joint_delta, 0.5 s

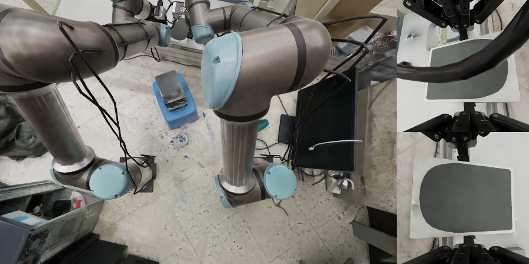R joints 103 -50 86 -143 -89 117, 712 21 120, 28 8 -96, 94 -25 25, 0. L joints 76 -51 95 -158 -109 -90, 737 146 123, 30 -41 -86, -88 22 -41, 1. Camera 78 -10 838, 16 0 -99, 0 -100 0

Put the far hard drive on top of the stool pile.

R517343651511546360501 L437279773391599299499
